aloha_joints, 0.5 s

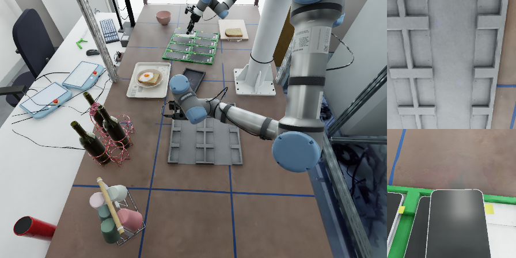R joints 42 -99 99 -39 91 64, 485 -542 68, 48 -1 -88, -4 -100 -1, 76. L joints -58 -92 -103 -126 -140 -147, 445 430 171, -1 -35 -94, 100 -1 0, 88. Camera 369 1127 995, 3 -58 -82, -100 -4 -1
[-1.008, -1.611, -1.803, -2.203, -2.447, -2.564, 1.00, 0.739, -1.729, 1.722, -0.676, 1.588, 1.118, 0.87]

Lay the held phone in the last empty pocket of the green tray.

[-1.008, -1.611, -1.803, -2.203, -2.448, -2.563, 1.00, 0.779, -1.747, 1.624, -0.620, 1.596, 1.201, 0.40]
